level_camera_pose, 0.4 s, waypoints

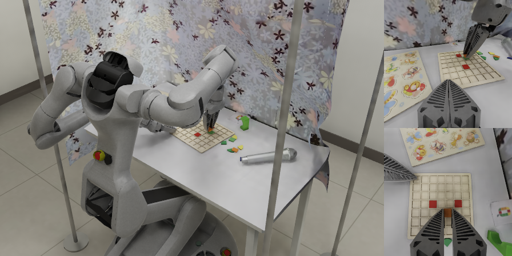R 79 1195 1757, -11 99 13, 74 -1 67, 22. L -86 1215 1760, 67 61 42, 53 0 -85, 0. Camera 1234, 0 56 83, 100 0 0
R520799689489599513574499567022 L479804690567561542553500415000

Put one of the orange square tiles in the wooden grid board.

R511800693488598513574500568019
